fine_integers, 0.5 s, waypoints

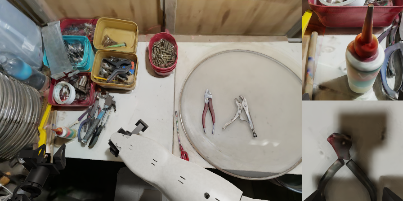R 322 99 46, 4 15 -99, -61 -78 -14, 54. L 285 363 112, 84 7 -53, 7 -100 -1, 77. Base. Camera 297 -54 777, 28 9 -96, 8 -99 -7
32229,9890,4557,-28273,9712,162,5449,28471,36272,11172,-27104,-873,-14953,7699,0,0,0

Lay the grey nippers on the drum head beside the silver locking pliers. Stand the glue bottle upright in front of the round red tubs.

33962,9934,2721,-29982,9592,10,5383,31074,35189,9065,-27225,-566,-15074,7794,-4,-1,5
